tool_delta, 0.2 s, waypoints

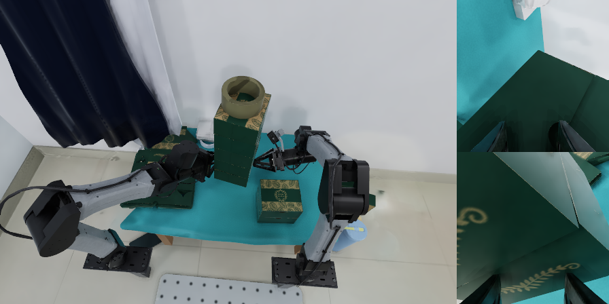R 119 747 442, -96 29 -2, 20 70 69, 44. L -28 735 446, 61 53 60, 16 -82 55, 34. Camera 909, 2 84 54, 100 -2 0

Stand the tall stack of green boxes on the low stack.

R510451480499507500501 L434516484503477510499
